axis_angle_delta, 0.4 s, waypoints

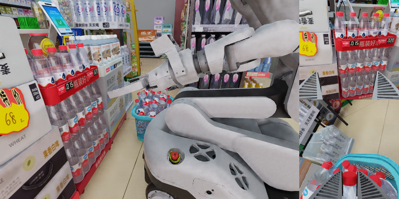R 388 -526 341, 77 -27 -58, -63 -40 -66, 30. L 337 253 613, 92 -2 -38, -2 -100 1, 119. Camera 88 673 782, 32 -86 -40, -94 -35 0

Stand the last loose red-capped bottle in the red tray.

right position: 2.7 2.5 8.9; rotation: -0.72 -0.31 0.62 4.0; gripper: 0.0
left gripper: 11.9
